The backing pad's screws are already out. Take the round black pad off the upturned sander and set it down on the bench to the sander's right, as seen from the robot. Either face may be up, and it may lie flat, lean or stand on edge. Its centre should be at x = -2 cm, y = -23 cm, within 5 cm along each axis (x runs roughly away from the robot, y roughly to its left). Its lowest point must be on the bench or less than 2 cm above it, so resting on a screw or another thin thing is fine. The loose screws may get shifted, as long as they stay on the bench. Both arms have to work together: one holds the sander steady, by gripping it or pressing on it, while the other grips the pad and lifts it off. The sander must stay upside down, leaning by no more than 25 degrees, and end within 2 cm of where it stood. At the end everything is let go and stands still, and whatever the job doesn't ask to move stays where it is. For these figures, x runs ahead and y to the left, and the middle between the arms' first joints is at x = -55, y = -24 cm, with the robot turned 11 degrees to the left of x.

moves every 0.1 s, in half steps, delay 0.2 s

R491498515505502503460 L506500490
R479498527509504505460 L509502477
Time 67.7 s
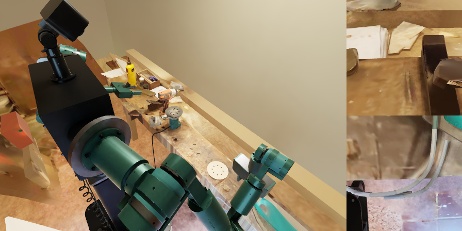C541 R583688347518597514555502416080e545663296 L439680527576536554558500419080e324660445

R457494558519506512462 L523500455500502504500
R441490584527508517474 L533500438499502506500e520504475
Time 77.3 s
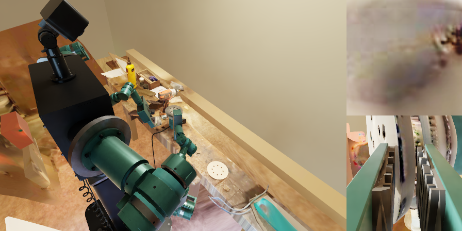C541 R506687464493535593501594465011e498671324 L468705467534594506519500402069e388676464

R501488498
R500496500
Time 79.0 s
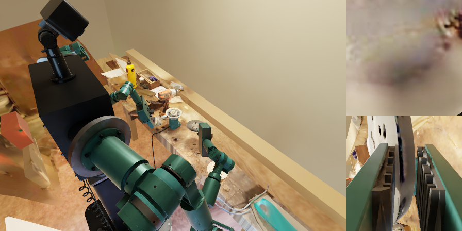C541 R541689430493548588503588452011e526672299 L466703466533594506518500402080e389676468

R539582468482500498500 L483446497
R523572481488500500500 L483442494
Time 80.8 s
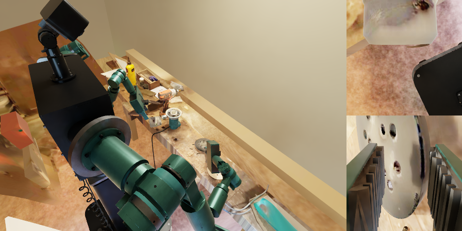C541 R552716421495560580505580440028e528671295 L460685465533594506518499402080e401673468

R503482480
R503470472
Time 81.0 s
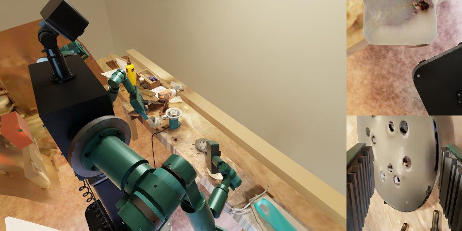C541 R552715420494560580505580440033e528671294 L460685465533594506518499402080e401673468

R503458462
R505450458
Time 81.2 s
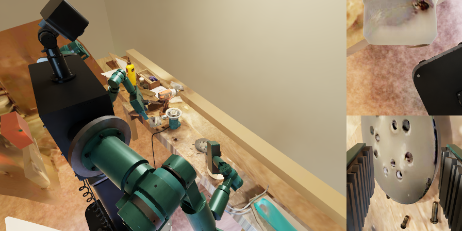C541 R552712417494560580505580440033e530671291 L460685465533594506518499402080e401673468

R504446455
R504460467
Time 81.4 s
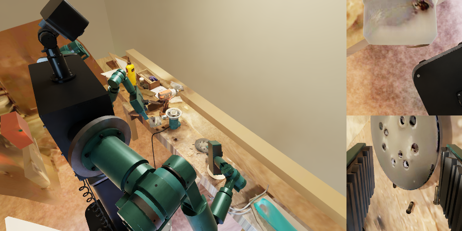C541 R553708413494560580505580441033e531670288 L460685465533594506518499402080e401673468

R504476479
R502488489
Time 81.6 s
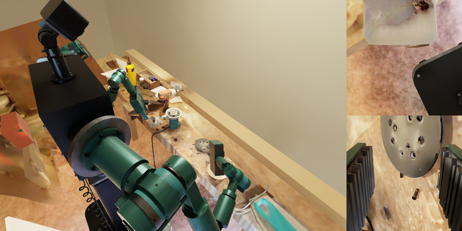C541 R553701408495560580505580440033e533669283 L460685465533594506518499402080e401673468

R502498497
Re492504505
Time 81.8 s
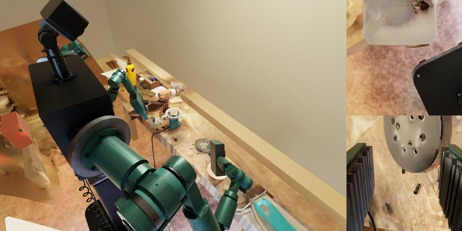C541 R553700407494560580505580440033e533669282 L460685465533594506518499402080e401673468

hold
hold
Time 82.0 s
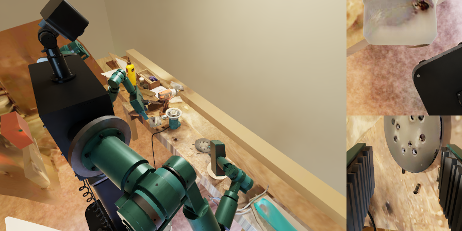C541 R553700407495560580505580440033e533669282 L460685465533594506518499402080e401673468

hold
hold
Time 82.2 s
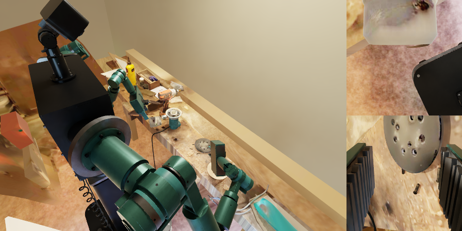C541 R553700407494560580504580440033e533669282 L460685465533594506518499402080e401673468

hold
hold
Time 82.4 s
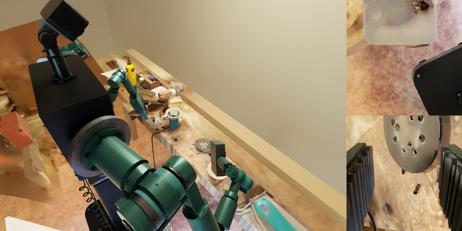C541 R553700407494560580505580440033e533669282 L460685465533594506518499402080e401673468

hold
hold
